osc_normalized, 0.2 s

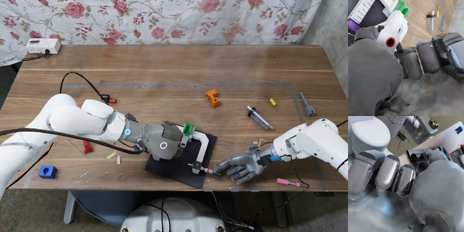R 334 -137 63, -41 91 -9, 4 11 99, 13, tips -47 -143 236, -47 -164 236, -18 -133 140, 0 -134 138, 15 -145 126. L 401 17 150, 64 -15 -75, -16 -98 6, 42, tips -65 139 221, -67 193 221, -27 150 121, -12 153 121, 8 162 108. Camera 32 1 866, 55 -1 -84, -1 -100 0

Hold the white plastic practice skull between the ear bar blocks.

[0.000, 0.000, 0.000, 0.000, 0.000, 0.000, 1.00, 0.000, 0.000, 0.000, 0.000, 0.000, 0.000, 0.000, 0.000, 0.000, 0.000, 0.000, 0.000, 0.000, 0.000, 0.000, 0.001, -0.082, -0.051, 0.002, -0.003, -0.084, 1.00, 0.000, 0.000, 0.000, 0.000, 0.000, 0.000, 0.000, 0.000, 0.000, 0.000, 0.000, 0.000, 0.000, 0.000, 0.000]
